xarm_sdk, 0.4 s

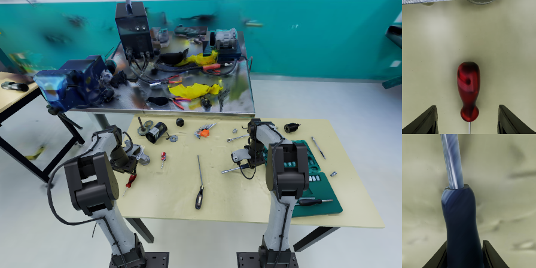R 390 -230 43, 0 0 -100, 98 18 0, 26. L 342 336 66, 3 -1 -100, -24 -97 0, 51. Camera -113 -15 809, 68 2 -74, 1 -100 -3
right.set_servo_cartesian([390.0, -229.6, 42.8, 179.9, 0.1, 100.3])
right.set_gripper_position(226)
left.set_servo_cartesian([342.0, 335.6, 66.1, 179.9, -1.7, -13.6])
left.set_gripper_position(443)

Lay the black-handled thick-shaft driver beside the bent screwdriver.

right.set_servo_cartesian([365.0, -203.8, 69.8, 180.2, 0.4, 79.1])
right.set_gripper_position(0)
left.set_servo_cartesian([341.9, 335.8, 66.2, 179.9, -1.7, -13.6])
left.set_gripper_position(452)
